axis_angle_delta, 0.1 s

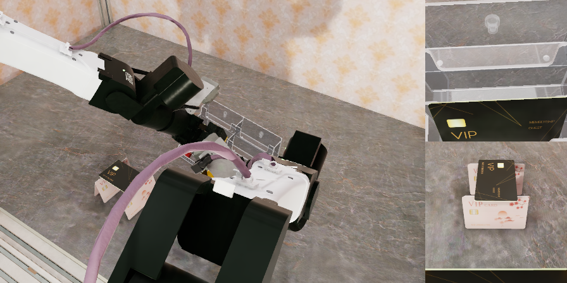R 235 -133 135, 6 90 -44, 100 -6 1, 85. L 409 -21 89, 71 -13 -69, -18 -98 1, 92. Camera -122 -392 652, 62 40 -68, 54 -84 0

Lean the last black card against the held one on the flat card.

right rotation: -0.11 0.99 -0.01 0.1; gripper: 8.2
left position: 0.3 -0.2 -0.2; rotation: -0.75 0.58 0.32 0.2; gripper: 9.3
